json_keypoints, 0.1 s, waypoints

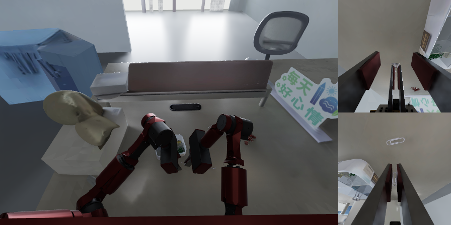R 441 -87 48, 0 34 -94, -100 0 0, 7. L 440 -41 57, 0 -34 -94, 100 0 0, 51. Base. Head 0 45. Camera 92 -5 717, 71 0 -71, -1 -100 -1
{"right": {"points": [441.1, -127.5, 160.6, 454.3, -86.5, 47.8, 427.7, -86.6, 47.8]}, "left": {"points": [439.5, -0.3, 170.2, 475.1, -41.0, 57.4, 404.1, -41.0, 57.3]}, "base": [0.0, 0.0, 0.000], "head": [0.000, 0.780]}

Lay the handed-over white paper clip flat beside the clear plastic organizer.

{"right": {"points": [441.1, -127.7, 160.5, 452.0, -86.8, 47.7, 430.1, -86.8, 47.7]}, "left": {"points": [440.3, -1.7, 169.5, 474.2, -42.3, 56.5, 406.0, -42.0, 56.6]}, "base": [-0.1, 0.0, 0.000], "head": [0.000, 0.777]}
